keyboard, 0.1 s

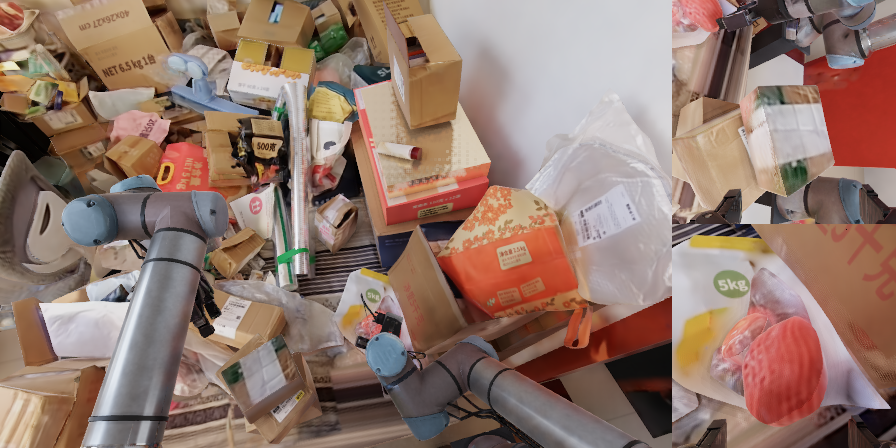R 111 935 216, 9 97 24, 93 0 -37, 88. L -263 652 199, 40 66 -64, 22 -75 -63, 88. Camera 1095, -2 82 57, 100 2 0

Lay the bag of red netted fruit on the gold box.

R> f14
